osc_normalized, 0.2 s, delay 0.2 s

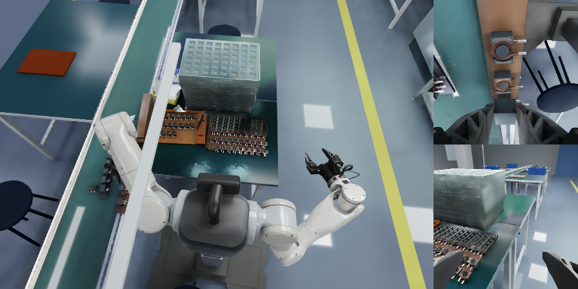R 355 -410 259, 90 35 -26, 36 -93 -1, 82. L 195 472 83, -53 -3 -85, -2 -100 5, 21. Camera -195 -9 1243, 49 3 -87, 9 -100 2

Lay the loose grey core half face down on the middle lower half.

[0.000, 0.000, 0.000, 0.000, 0.000, 0.000, -1.00, -0.004, 0.002, -0.043, 0.013, 0.012, 0.006, 0.77]
